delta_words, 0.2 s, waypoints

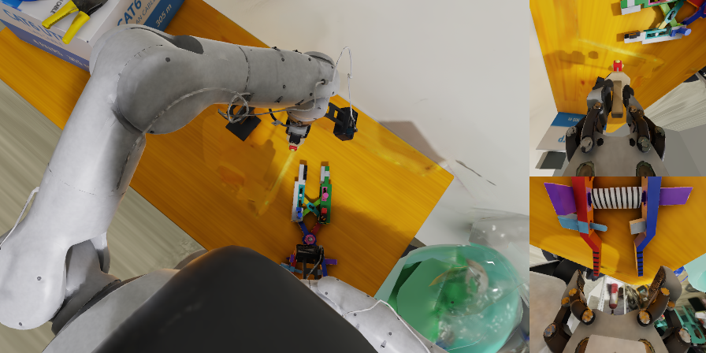R 115 991 -67, 0 100 0, 100 0 -8, 117. L 77 831 320, -1 100 1, -24 1 -97, 16. Camera 1039, 0 97 25, 100 0 0

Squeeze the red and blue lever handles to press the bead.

R near 1 tipaway 0 open 2 L right 17 down 8 near 13 tipaway 0 close 16
